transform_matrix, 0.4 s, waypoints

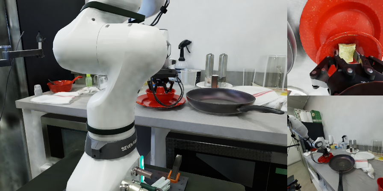R 632 85 29, 17 5 -98, -26 97 0, 46. Camera -423 -255 328, 89 37 -25, 38 -93 -1
matrix: -0.951 -0.261 0.166 0.632 -0.256 0.965 0.049 0.085 -0.174 0.004 -0.985 0.029; gripper: 0.046

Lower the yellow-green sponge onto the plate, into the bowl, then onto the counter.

matrix: -0.945 -0.273 0.181 0.635 -0.268 0.962 0.056 0.087 -0.189 0.005 -0.982 0.019; gripper: 0.006
